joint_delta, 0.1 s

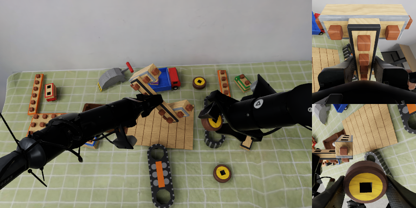R joints 22 73 -63 24 57 45, 261 -105 247, 30 52 -80, -36 -71 -60, 51. L joints -22 84 -45 66 -32 74, 334 32 223, 55 -76 -35, -33 -59 74, 31. Camera 13 -3 711, 54 5 -84, 1 -100 -5

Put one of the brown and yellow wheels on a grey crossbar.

R492521479534470488487 L500500500500500500487
